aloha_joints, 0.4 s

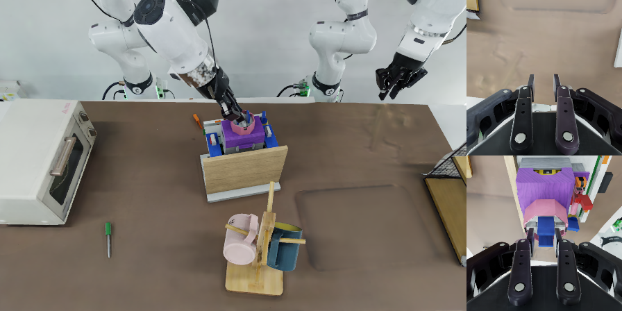R joints 14 4 16 -98 29 112 102, 491 0 319, -8 50 -86, -98 -18 -1, 28. L joints -19 -28 11 -124 5 97 -10, 410 430 316, 0 0 -100, 11 -99 0, 28. Camera 1031 -35 884, -58 3 -81, 1 100 2
[-0.335, -0.494, 0.191, -2.166, 0.086, 1.697, -0.181, 0.32, 0.239, 0.075, 0.276, -1.712, 0.498, 1.953, 1.782, 0.32]

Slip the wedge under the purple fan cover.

[-0.335, -0.494, 0.191, -2.166, 0.086, 1.697, -0.181, 0.32, 0.201, 0.032, 0.264, -1.667, 0.487, 1.827, 1.705, 0.33]
